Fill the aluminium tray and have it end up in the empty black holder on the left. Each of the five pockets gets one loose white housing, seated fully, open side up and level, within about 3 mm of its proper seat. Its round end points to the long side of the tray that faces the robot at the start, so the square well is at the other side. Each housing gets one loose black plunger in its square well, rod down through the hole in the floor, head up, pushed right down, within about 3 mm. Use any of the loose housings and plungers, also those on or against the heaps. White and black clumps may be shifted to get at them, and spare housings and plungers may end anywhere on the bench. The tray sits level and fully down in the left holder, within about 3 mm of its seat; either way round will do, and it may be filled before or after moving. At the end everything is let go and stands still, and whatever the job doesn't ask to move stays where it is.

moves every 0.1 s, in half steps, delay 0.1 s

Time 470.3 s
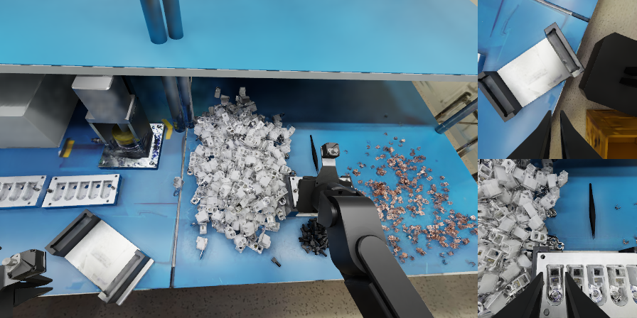C559 R548617301498577564600501502023e584582201 L432608250531594513540500409009e366553186

R499488448
R497488460e514520467
R498486470e510518473
R502488474
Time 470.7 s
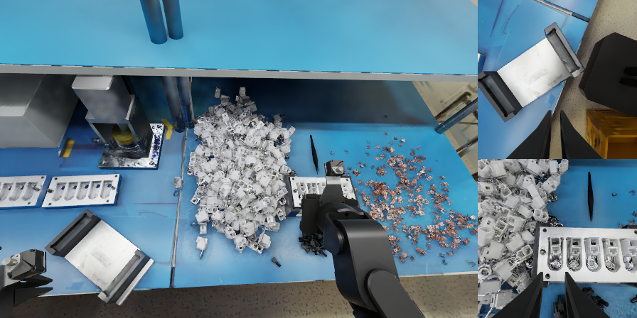C559 R548617291498577564600500503023e588584196 L432608250531594513540500409009e366553186

R503488478
R507488482
R507490486
R507492488
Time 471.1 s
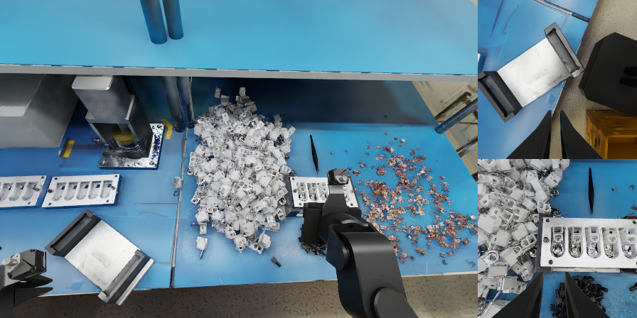C559 R547616287497577564600500504023e590585193 L432608250531594513540500409009e366553186

R509494489
R509494489
R507494486
R507494492
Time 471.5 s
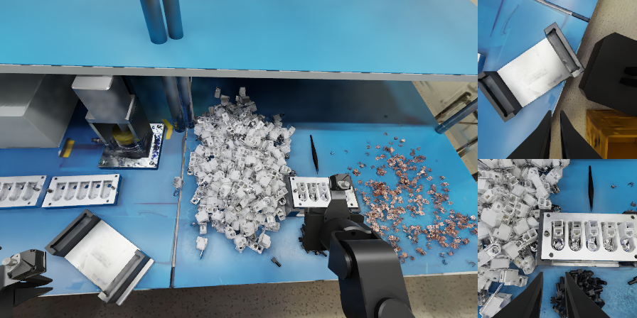C559 R548615285497577564600500504023e591586191 L432608250531594513540500409009e366553186

R506494498
R508494503
R508494503
R504498500
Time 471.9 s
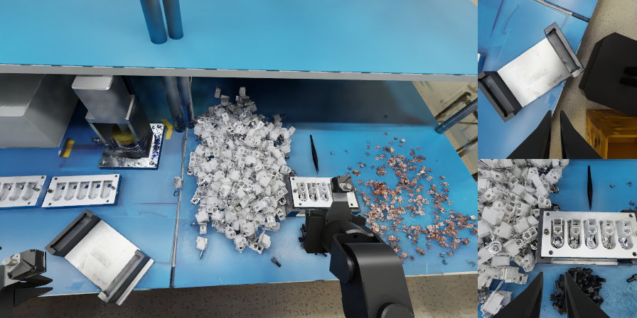C559 R548615285498576564600501503023e591586190 L432608250531594513540500409009e366553186

hold
hold
hold
hold
R506496504496498502523 L510498503500494500500
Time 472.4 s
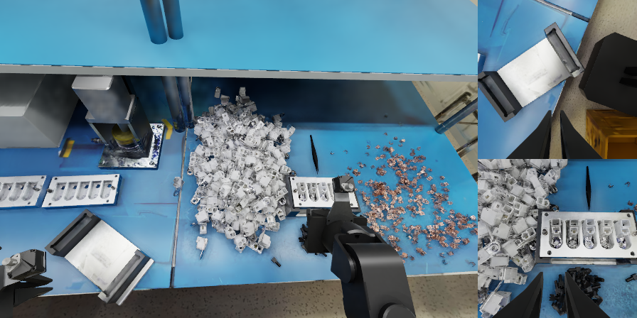C559 R548615285498576564600501503023e591586190 L432608250531594513540500409009e367553186

R509494509492496501523 L522496507498490502500
R525492522484494503540 L551496509496486502524
R538488537480492505540 L579498515496478500524
R555492546478496505540 L591504514496478500524
